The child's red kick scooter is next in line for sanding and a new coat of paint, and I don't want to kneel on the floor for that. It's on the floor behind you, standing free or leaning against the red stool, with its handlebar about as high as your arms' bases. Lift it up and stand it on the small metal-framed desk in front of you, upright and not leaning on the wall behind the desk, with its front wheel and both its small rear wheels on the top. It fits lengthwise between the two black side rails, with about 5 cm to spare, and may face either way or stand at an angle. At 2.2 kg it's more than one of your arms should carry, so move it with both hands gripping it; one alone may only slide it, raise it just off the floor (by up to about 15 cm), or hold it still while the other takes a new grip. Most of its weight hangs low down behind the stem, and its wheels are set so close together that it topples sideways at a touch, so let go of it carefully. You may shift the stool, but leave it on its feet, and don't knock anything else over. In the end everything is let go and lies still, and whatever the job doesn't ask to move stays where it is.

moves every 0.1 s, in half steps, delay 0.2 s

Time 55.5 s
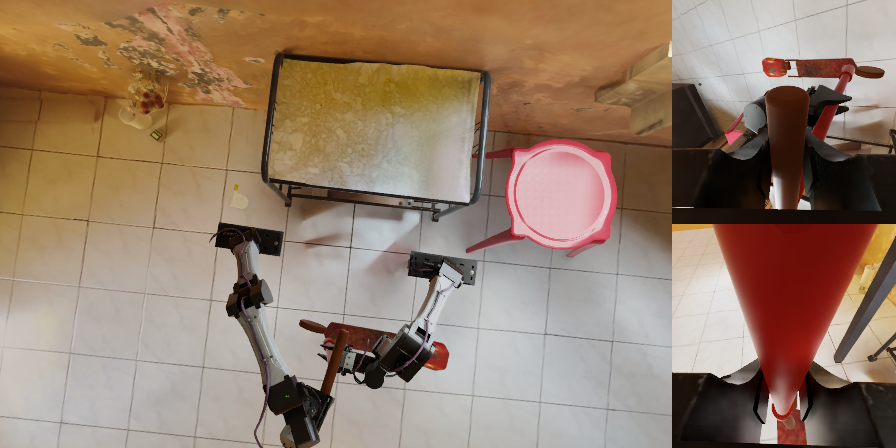C586 R484887175403504524524506597025 L493832151533585460414545525026

R506492482500494502490 L503476479485500498490
R505500486 L497484480488500501490
R505502488 L495488481490500501490
R505502488 L496488483490500501490
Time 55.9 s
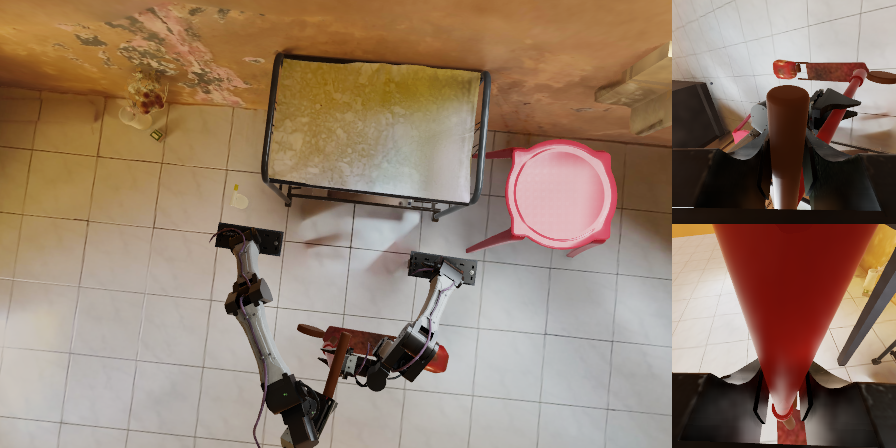C586 R484883173403503522522508597025 L495828150538582456416550522026

R505504488 L496490483490502501490
R503506489 L496490484492502502490
R504506491 L494492485492502502490
R504506491 L494492485492500502490
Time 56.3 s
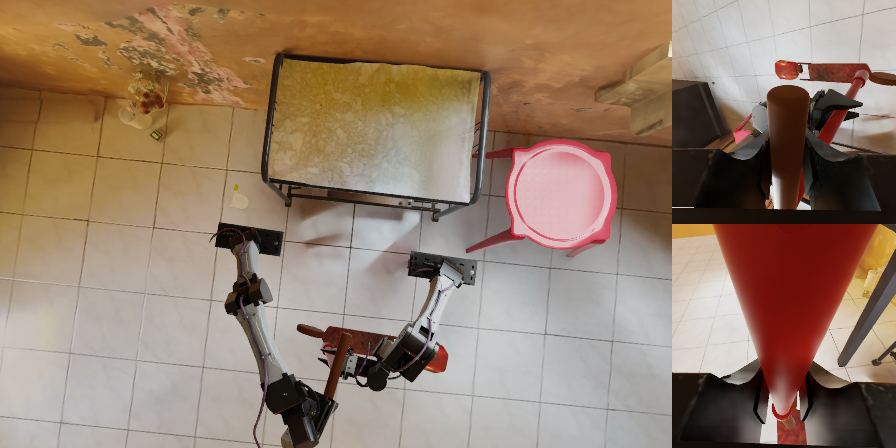C586 R484883173402503522522508597025 L495827149539581456417551521026

R504506491 L494492485492502502490
R504508491 L494492485492502502490
R503492495 L498476490491502498490
R504478501 L501462496490502492490
R503454512499498502490 L509436502486502487490
R503436520 L513414511484502479490
R499414527493500506490 L521388517481502472490
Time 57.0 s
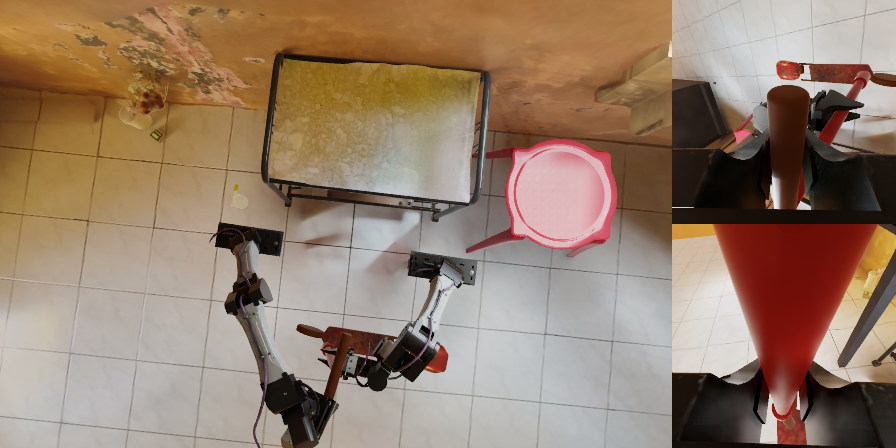C586 R485880173402502521522507597025 L496825150540580455418553521026

R496398532490502509490 L525370525479502466490
R491384539486504512490 L531354531478500460490
R490376544485504514490 L536346534476500454490
R489372546483504515490 L542342537475498451490
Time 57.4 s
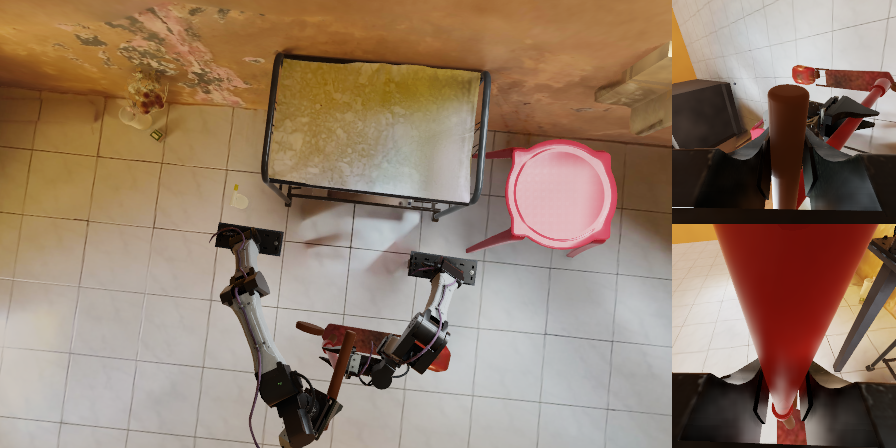C586 R486866178402500522522508597025 L499810154549570448426565518027

R488370549482504517490 L546342536473498449490
R487372545480504518490 L548346533475498449490
R486372543480504518490 L550350533476498446490
R486374541480504518490 L551354530476496446490
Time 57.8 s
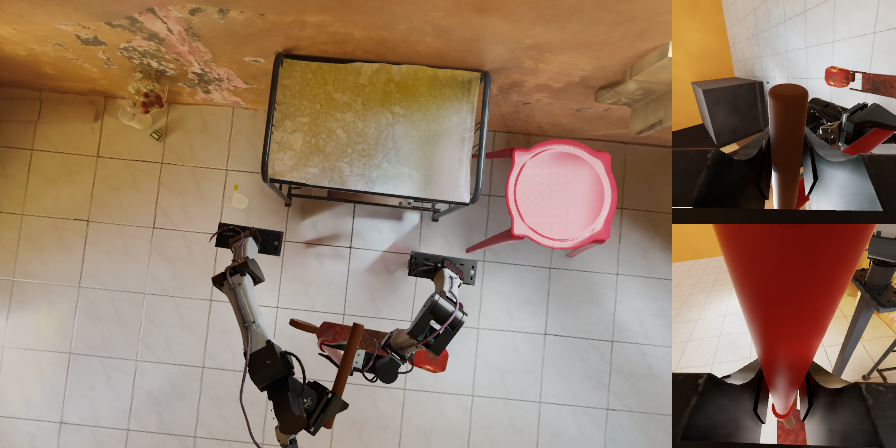C586 R486848184403496524523511597025 L503791161560556443439578512027

R486372541478504518490 L553354532476494444490
R484374541478504520490 L552358534476494444490
R484376541478506520490 L550358533476494444490
R482374542478506520490 L550358533475494442490
